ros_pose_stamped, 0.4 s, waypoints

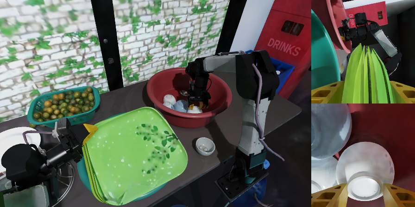R 350 -356 75, -3 1 -100, -48 -88 1, 37. L 283 129 237, 21 -98 5, -17 2 99, 47. Camera -87 117 651, 65 -36 -67, -48 -88 0
right_pose: {position: {x: 0.3504, y: -0.3559, z: 0.0745}, orientation: {x: -0.969, y: 0.247, z: 0.015, w: 0.000}}
right_gripper: {position: 0.0370}
left_pose: {position: {x: 0.2829, y: 0.1285, z: 0.2373}, orientation: {x: 0.687, y: 0.019, z: 0.137, w: 0.713}}
left_gripper: {position: 0.0465}

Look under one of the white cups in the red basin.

right_pose: {position: {x: 0.3540, y: -0.3500, z: 0.1516}, orientation: {x: -0.945, y: 0.328, z: 0.004, w: 0.010}}
right_gripper: {position: 0.0000}
left_pose: {position: {x: 0.2829, y: 0.1285, z: 0.2372}, orientation: {x: 0.687, y: 0.019, z: 0.137, w: 0.713}}
left_gripper: {position: 0.0020}
